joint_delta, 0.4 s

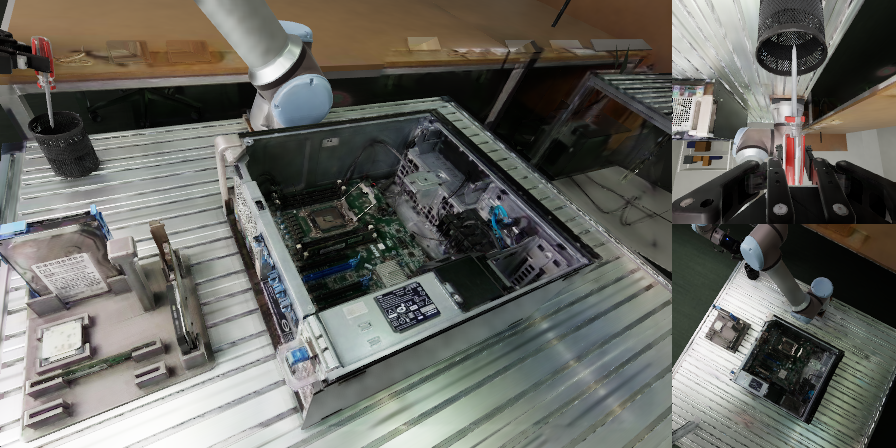R joints -9 -52 70 -38 -101 176, 21 -422 211, -4 95 -32, -100 -5 0, 26. Camera 721 -275 515, -55 39 -73, 43 89 16

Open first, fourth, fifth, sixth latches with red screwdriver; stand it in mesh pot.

R501541545432500501474
